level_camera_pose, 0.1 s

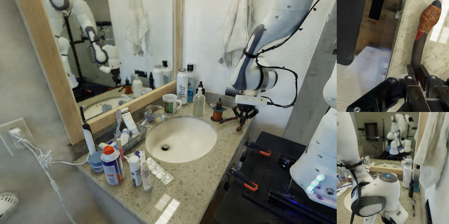R 401 494 774, 0 100 -2, -92 1 39, 14. Camera 524, -1 48 88, 100 2 0
R600624443500600498408501539014

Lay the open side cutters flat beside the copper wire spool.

R601624445500600500408500539000
